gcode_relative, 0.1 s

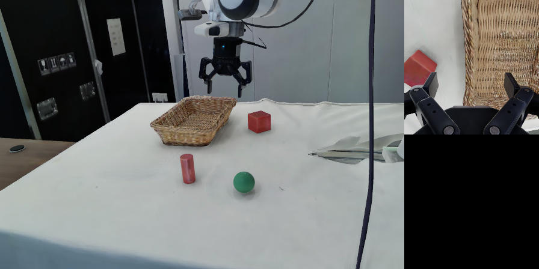R 481 -182 113, 12 0 -99, 99 -4 12, 88. Camera 268 663 352, 30 -87 -38, -95 -29 -9

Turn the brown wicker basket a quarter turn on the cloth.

G91 G1 X0.3 Y0.0 Z-1.2 A0.2 B0.0 C0.1 S88.0
